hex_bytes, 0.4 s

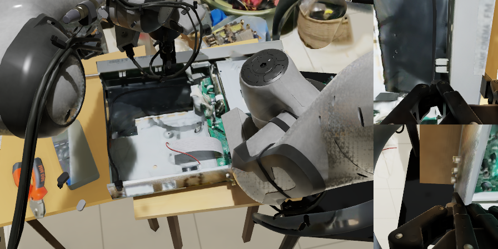R 183 829 406, 29 96 4, -16 1 99, 3. L -80 834 669, -1 100 -1, -15 1 99, 42. Camera 884, -4 86 52, 100 4 0

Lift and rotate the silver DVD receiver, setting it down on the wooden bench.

8237FF8758027FD7F1FFF803804874800800800FB9
